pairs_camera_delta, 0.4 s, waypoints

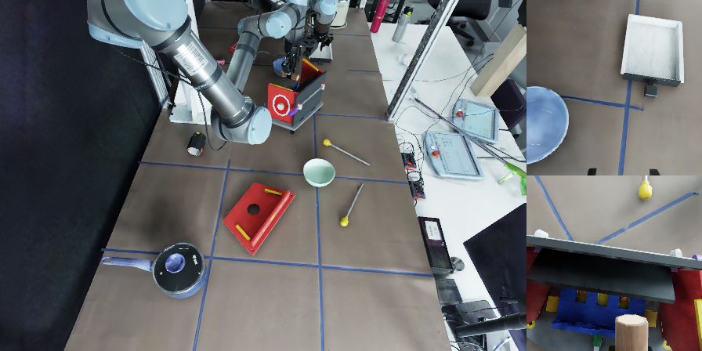R 121 -446 1242, 1 58 81, -54 69 -48, 26. L 274 -657 1456, 2 19 98, 100 -6 0, 47. Camera 1024, 1 -57 -82

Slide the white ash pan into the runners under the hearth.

R: position x=+7 y=+5 z=+81 rotation rx=+0.5 ry=+4.6 rz=+5.4 grip=-26 | L: position x=+36 y=-17 z=+77 rotation rx=+2.9 ry=+0.8 rz=+3.4 grip=-1
